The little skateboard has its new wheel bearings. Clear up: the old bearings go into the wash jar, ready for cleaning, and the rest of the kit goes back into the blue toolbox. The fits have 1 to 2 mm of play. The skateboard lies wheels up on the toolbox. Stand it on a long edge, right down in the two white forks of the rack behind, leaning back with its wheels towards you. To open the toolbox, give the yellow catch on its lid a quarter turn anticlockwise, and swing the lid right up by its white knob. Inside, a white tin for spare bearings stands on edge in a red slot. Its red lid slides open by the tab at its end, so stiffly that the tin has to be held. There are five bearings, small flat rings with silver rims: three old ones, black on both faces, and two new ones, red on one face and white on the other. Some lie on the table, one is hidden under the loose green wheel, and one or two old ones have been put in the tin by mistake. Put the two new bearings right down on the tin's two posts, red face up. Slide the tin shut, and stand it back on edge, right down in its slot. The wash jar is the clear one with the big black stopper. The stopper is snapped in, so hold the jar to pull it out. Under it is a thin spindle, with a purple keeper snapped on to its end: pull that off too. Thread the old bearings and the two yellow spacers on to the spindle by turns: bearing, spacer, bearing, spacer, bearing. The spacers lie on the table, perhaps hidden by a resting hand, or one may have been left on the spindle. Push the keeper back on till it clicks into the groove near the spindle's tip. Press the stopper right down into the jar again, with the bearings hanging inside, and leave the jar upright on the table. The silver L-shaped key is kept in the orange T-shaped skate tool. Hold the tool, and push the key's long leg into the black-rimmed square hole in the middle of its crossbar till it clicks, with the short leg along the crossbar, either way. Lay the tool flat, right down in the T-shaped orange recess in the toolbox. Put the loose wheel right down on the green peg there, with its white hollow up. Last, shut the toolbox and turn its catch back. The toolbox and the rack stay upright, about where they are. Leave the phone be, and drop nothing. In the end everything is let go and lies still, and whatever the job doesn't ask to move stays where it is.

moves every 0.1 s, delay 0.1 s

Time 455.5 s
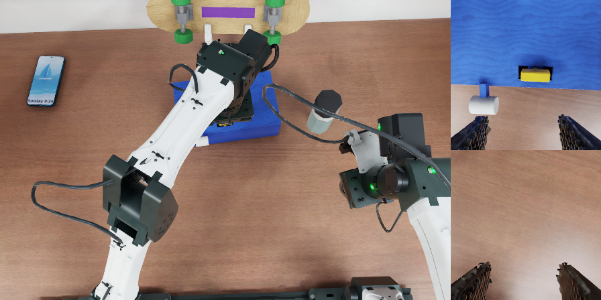C569 R563684302493596526596499530047 L498688344492599515599506515051

L504501504499502494500
L502501502500502495500
L500504501499502496500
L499503499498501496500
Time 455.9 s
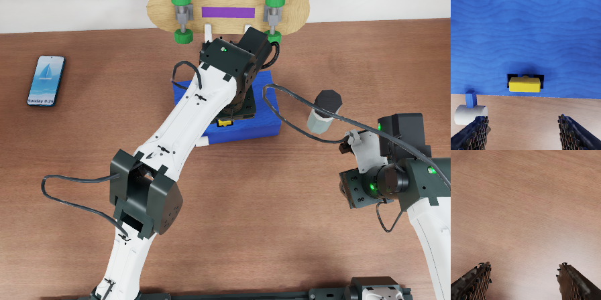C569 R563684302493596526596499530047 L499691345493599514599504515051

L499501500499501496500
L499499499499501496500
L498496499499501496500
L499492500500501496500
